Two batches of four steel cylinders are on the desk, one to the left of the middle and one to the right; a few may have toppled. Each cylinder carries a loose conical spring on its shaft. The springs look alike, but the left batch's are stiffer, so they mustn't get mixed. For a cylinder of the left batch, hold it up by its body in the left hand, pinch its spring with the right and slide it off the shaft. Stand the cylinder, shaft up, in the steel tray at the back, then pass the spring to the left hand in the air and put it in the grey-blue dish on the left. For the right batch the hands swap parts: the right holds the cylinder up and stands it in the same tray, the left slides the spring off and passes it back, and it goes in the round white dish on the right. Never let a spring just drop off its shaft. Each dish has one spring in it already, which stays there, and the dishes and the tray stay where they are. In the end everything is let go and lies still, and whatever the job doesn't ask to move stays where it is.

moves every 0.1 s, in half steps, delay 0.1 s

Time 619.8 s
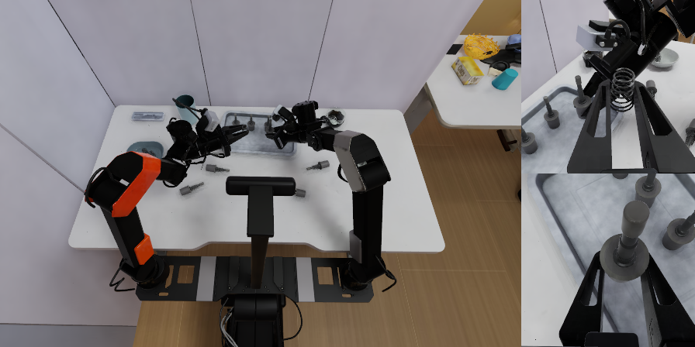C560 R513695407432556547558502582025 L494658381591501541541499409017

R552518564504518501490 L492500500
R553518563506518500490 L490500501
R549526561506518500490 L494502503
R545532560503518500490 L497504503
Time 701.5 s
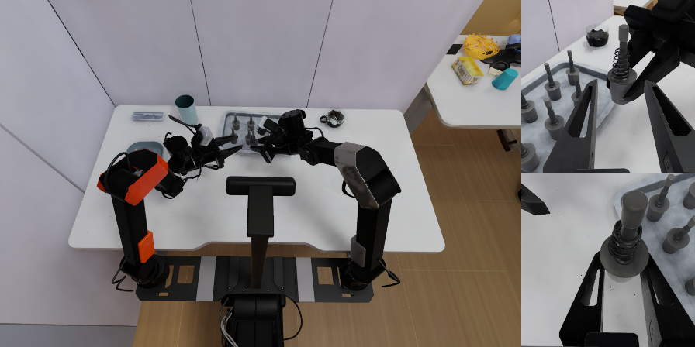C560 R497683384423552537543499590025 L489672380591501542542500409035

R490492498 L508500503
R494492500
R496492501
R496492501
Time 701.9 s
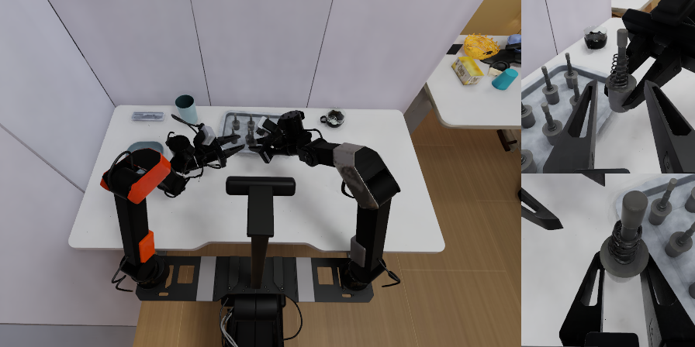C560 R496683384423551537543500590025 L490672380591500542542500409035

R496492501
R497492500
R497494500
R499494501
R500496500
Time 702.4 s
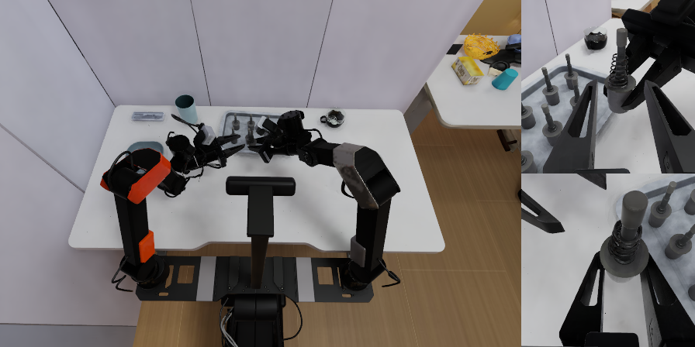C560 R495682384422550538543500590025 L490672380591500542542500409035

hold
hold
hold
hold
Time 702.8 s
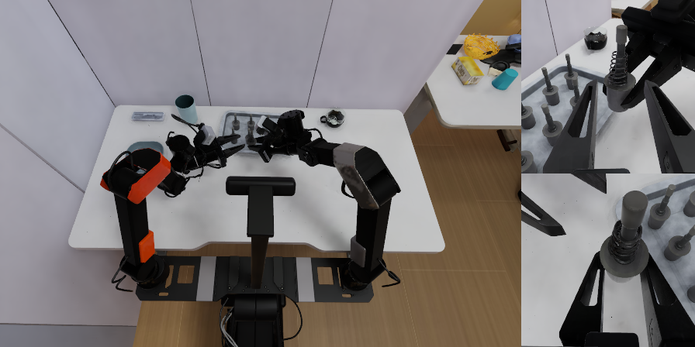C560 R495682384422550537543500590025 L490672380591500542542500409035

hold
L514506506
L527512513
L537516517500500500495
L539518517499500501495
L532514513499502501495
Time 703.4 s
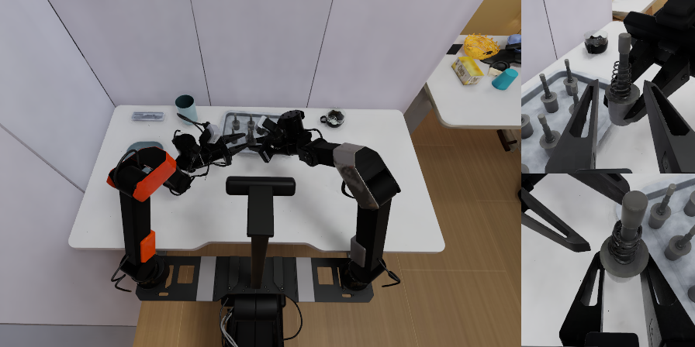C560 R495682383422550537543500590025 L496673383591499542542500409031

L525510509
L511506506500500500479
L506506503500500500479
L501504501501500501489
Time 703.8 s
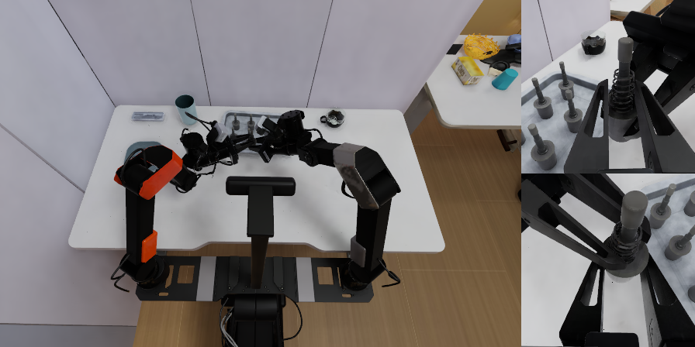C560 R496682383422550537543500590025 L499674384591500541541500409017

L500504500500500503492
L499502501500498500492
L499502501500498500492
L500488500
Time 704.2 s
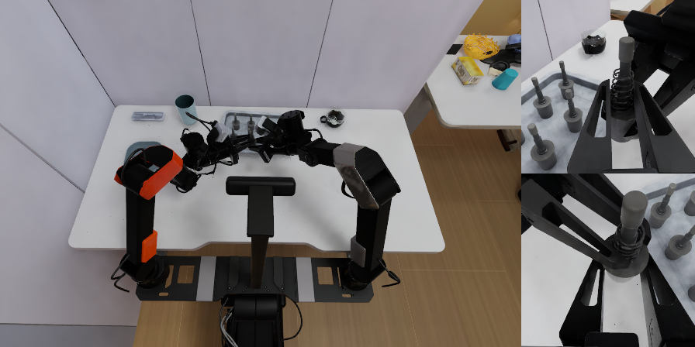C560 R496682383422550537543500590025 L499674384591500542542500409017

L500474500
L500452500
L500432500
R497502497 L499412499506500497490
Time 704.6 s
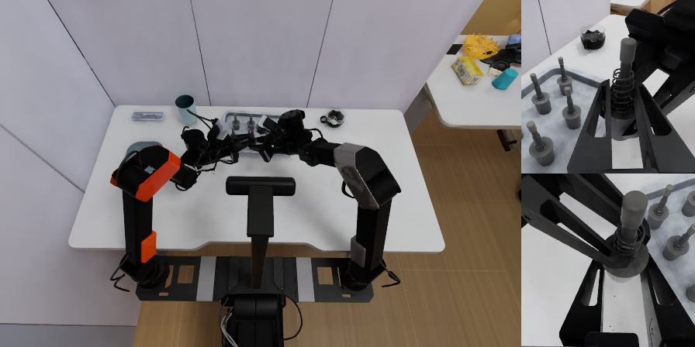C560 R496681384422549539544500590025 L500671385591504541542496409017

R499508496 L497402497510500496490
R507512510 L487422493510500496490
R514512528 L476450487507500496490
R535514550 L472478488
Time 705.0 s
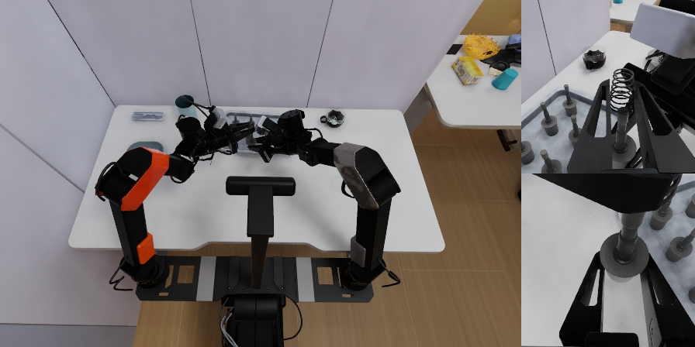C560 R496683385421550536542500591025 L499657383591500540540500409017

R550520560 L470490493
R549518550 L476494495
R550522543 L479494496
R553526540 L482496496
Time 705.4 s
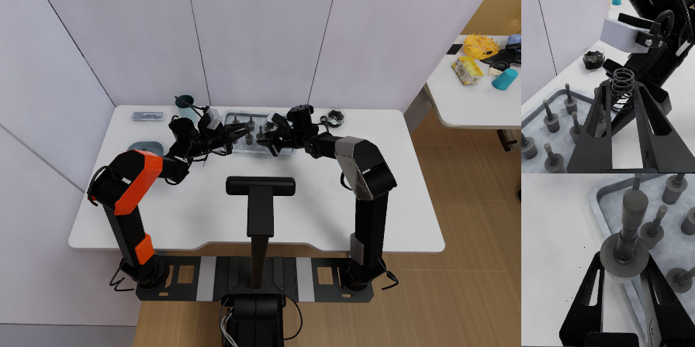C560 R504688393421550536542501591025 L495658382591501540540499409017

R560532544 L483496497
R565538543 L484498498
R562538540 L487500498
R559536537500504497490 L489500500
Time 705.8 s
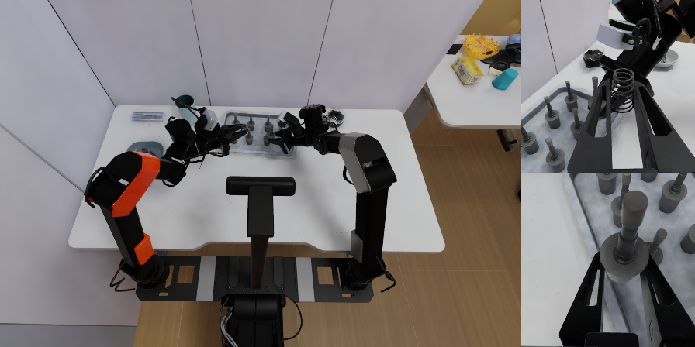C560 R515695400421550536542500591025 L494658381591501541541500409017

R555544536 L490502498
R549550536 L490502501
R542546532 L493502501
R525544523 L497504503
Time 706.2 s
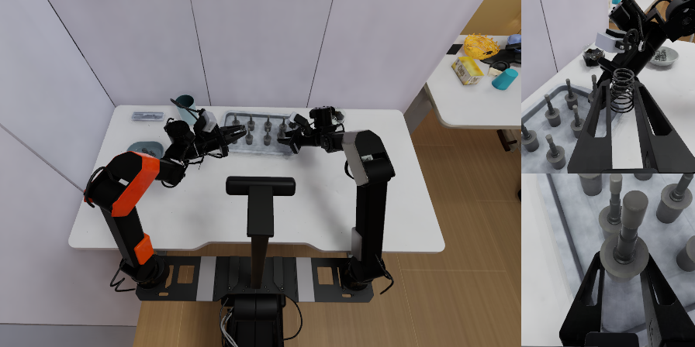C560 R523704405422552536543500590025 L493658381591500541541500409017

R510542516 L500508503500496500490
R501532510 L504512501
R500524506 L507514501500496500490
R501510504500502500518 L513520502
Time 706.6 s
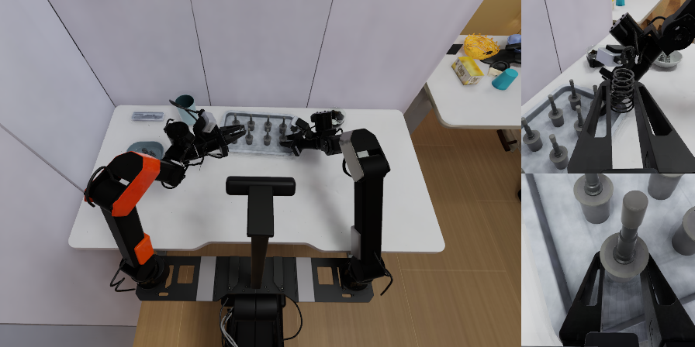C560 R524711407423552537543501590025 L493659381590499543543501410017

R501500504501502501518 L516522502499496501490
R513484499500502500512 L518526502499494501490
R521470493 L520528500499496501490
R530448490499508496500 L521530499500496500490
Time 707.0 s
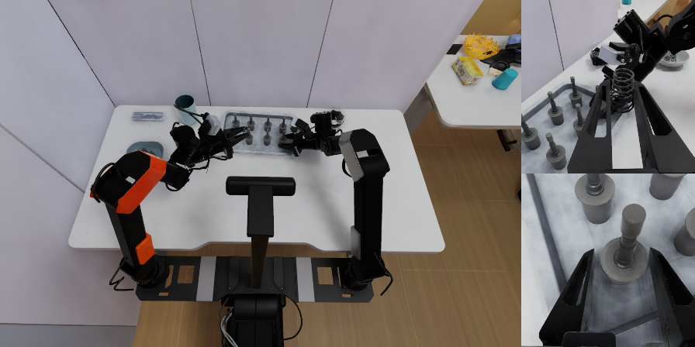C560 R524708407422551537543500590042 L496662382589500546546500411017

R533436490496516493500 L520530503
R528432489494518491500 L520528500497498500490
R514428489494518491500 L517526503497496500490
R503426489493520490500 L518522502499496501490
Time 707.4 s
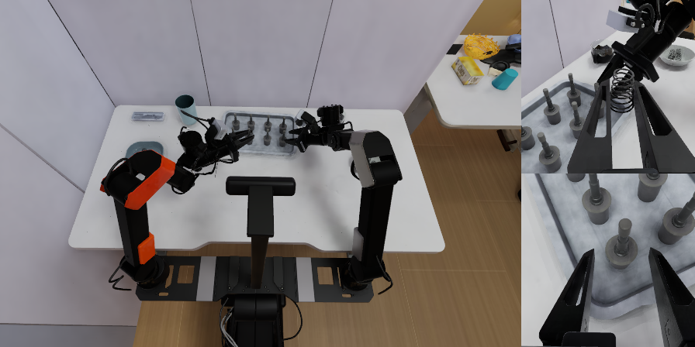C560 R529696404429557542552502585042 L499666383587499549549500413017

R492422486493520490500 L518524502499496501490
R494444491496512493500 L513518502
R489450483496512493494 L514516503500498500490
R486450474492520491494 L516516504499496501490
